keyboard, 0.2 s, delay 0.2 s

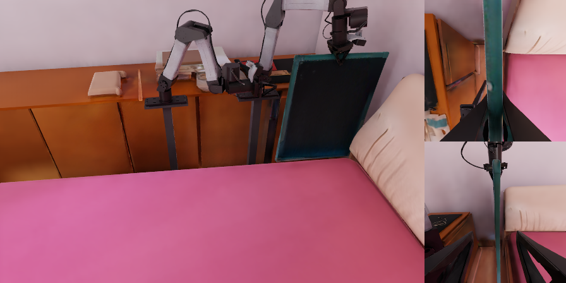R 249 581 1183, 99 -3 17, 17 2 -99, 70. L 543 502 1222, 26 97 3, 15 -1 -99, 13. Camera 926, -1 61 80, 100 1 0

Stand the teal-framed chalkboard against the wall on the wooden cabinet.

L> r1 w1 x13
